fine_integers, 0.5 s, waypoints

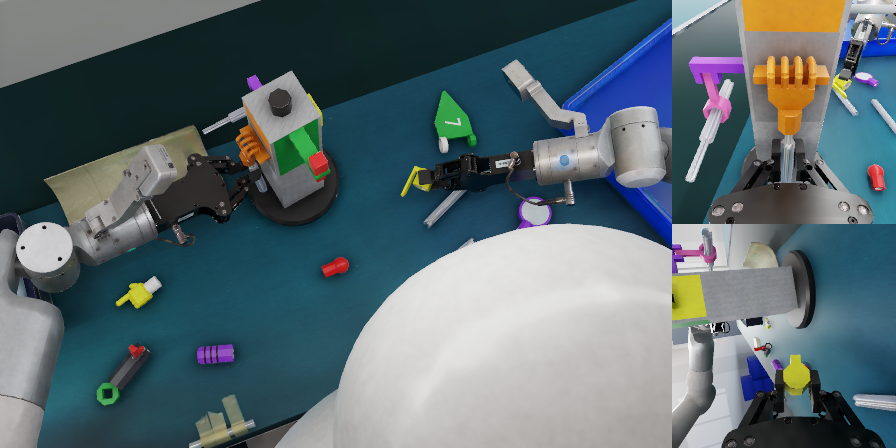R 341 -154 79, 31 89 -34, -11 -32 -94, 21. L 422 69 134, 15 -96 -23, -99 -16 0, 11. Camera 86 84 1034, 25 -10 -96, -37 -93 0
34122,-15448,7887,-18939,3136,-2263,2138,42183,6867,13430,15025,-12846,11930,1111

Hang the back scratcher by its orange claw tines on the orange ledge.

34181,-15525,7908,-18939,3126,-2265,0,42183,6867,13430,15090,-12798,11976,2926
